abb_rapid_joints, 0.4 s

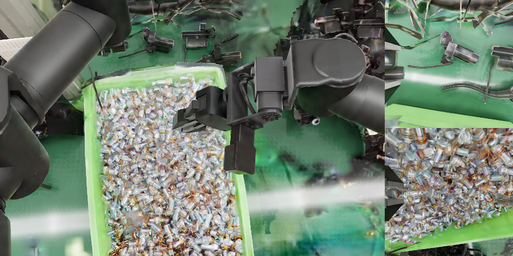R joints -42 -40 65 -98 35 -27 44, 365 13 122, 5 66 -75, 23 72 66, 15. L joints -74 9 -89 -45 -6 40 -75, 572 120 112, -4 7 -100, -100 -5 3, 38. Camera 159 29 860, 25 -4 -97, -16 -99 0
T_ROB_R: MoveAbsJ [-42.1,-39.8,65.1,-98.1,34.9,-27.2,44.0], vmax, fine, tool0;
T_ROB_R: g_MoveTo 15.2;
T_ROB_L: MoveAbsJ [-73.7,8.7,-88.7,-45.0,-5.9,40.1,-75.0], vmax, fine, tool0;
T_ROB_L: g_MoveTo 38.4;

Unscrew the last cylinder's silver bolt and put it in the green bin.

T_ROB_R: MoveAbsJ [-42.1,-39.7,65.2,-98.0,35.1,-27.2,44.0], vmax, fine, tool0;
T_ROB_R: g_MoveTo 0.0;
T_ROB_L: MoveAbsJ [-70.1,11.0,-86.8,-44.8,-3.4,41.5,-73.0], vmax, fine, tool0;
T_ROB_L: g_MoveTo 0.0;
